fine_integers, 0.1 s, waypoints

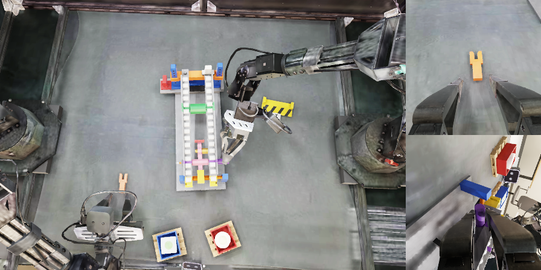R -47 -71 67, -80 18 -58, -59 -4 80, 12. L -147 193 22, 87 2 -50, 3 -100 0, 34. Camera -209 -11 784, 29 0 -96, 3 -100 1
-4711,-7107,6703,16585,-17519,-10326,1220,-14736,19332,2198,-27103,-346,-15630,3426

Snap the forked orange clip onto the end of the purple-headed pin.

-4694,-7156,6707,16593,-17535,-10346,0,-13446,19195,1637,-27117,-389,-15637,3456
